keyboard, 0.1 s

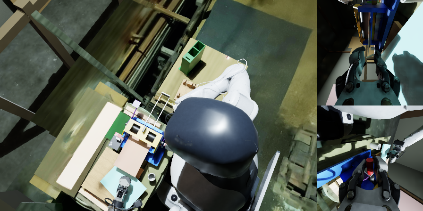R 66 1185 134, -21 64 -74, -30 -76 -57, 23. L -169 1202 -22, 31 2 95, 1 100 -2, 22. Camera 1337, 0 95 31, 100 0 0

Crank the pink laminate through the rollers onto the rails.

R> d3 f1 w6 L> a1
